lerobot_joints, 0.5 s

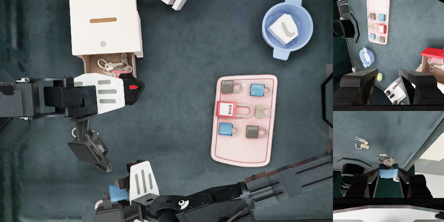R joints 20 28 -16 -21 41 25, -187 119 138, -1 65 -76, -99 -12 -9, 35. L joints 1 -19 27 7 43 86, 29 81 220, 10 -63 -77, 1 77 -63, 38. Camera -2 16 869, -2 0 -100, -1 -100 0
{"right_j1.pos": 19.8, "right_j2.pos": 28.3, "right_j3.pos": -15.9, "right_j4.pos": -20.7, "right_j5.pos": 41.1, "right_j6.pos": 24.8, "right_grip.pos": 63, "left_j1.pos": 1.5, "left_j2.pos": -19.2, "left_j3.pos": 26.9, "left_j4.pos": 7.3, "left_j5.pos": 43.4, "left_j6.pos": 86.3, "left_grip.pos": 69}

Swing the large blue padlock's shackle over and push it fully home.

{"right_j1.pos": 14.5, "right_j2.pos": 1.1, "right_j3.pos": 18.3, "right_j4.pos": -46.3, "right_j5.pos": 22.1, "right_j6.pos": 51.4, "right_grip.pos": 0, "left_j1.pos": -5.4, "left_j2.pos": -25.7, "left_j3.pos": 31.1, "left_j4.pos": 13.7, "left_j5.pos": 33.6, "left_j6.pos": 75.1, "left_grip.pos": 70}
